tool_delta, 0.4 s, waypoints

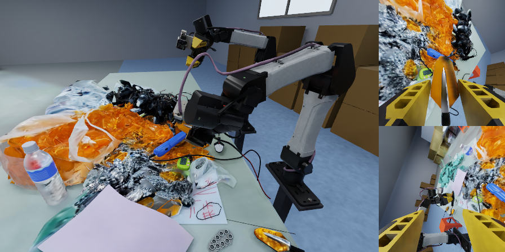R 10 93 742, -41 21 -89, -29 89 35, 68. L 9 276 478, -47 54 70, 35 -61 71, 48. Camera 503, 0 49 87, 100 1 0

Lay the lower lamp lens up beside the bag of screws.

R504520504494502507501 L456469472525498518489
